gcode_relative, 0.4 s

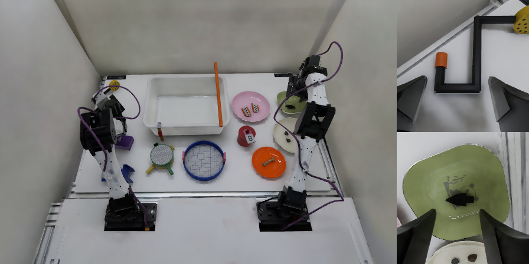R 541 -459 67, 40 -10 -91, -24 -97 0, 60. L 491 494 36, 69 66 -31, 72 -68 13, 87. Camera -201 36 959, 52 0 -85, -1 -100 0

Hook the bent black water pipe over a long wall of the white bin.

T1 G91 G1 X0.0 Y0.0 Z0.0 A0.0 B0.0 C0.0 S59.9
T2 G91 G1 X6.8 Y4.5 Z-9.1 A0.0 B0.0 C0.0 S87.0
